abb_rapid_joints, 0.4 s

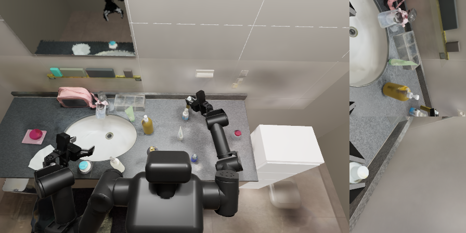R joints -33 -18 20 -79 -14 33 29, 652 -116 134, 70 58 -42, 64 -77 0, 29. L joints 33 26 75 -153 24 72 -69, 255 426 298, 75 -31 -58, -39 -92 -1, 107. Camera -96 -19 1235, 48 0 -87, 3 -100 2
T_ROB_R: MoveAbsJ [-32.8,-17.7,19.6,-79.3,-13.5,33.3,28.8], vmax, fine, tool0;
T_ROB_R: g_MoveTo 28.6;
T_ROB_L: MoveAbsJ [32.8,25.8,74.7,-153.2,24.4,72.2,-68.8], vmax, fine, tool0;
T_ROB_L: g_MoveTo 106.6;

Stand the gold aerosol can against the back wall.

T_ROB_R: MoveAbsJ [-36.8,-16.6,23.7,-71.3,-15.7,28.8,26.8], vmax, fine, tool0;
T_ROB_R: g_MoveTo 14.4;
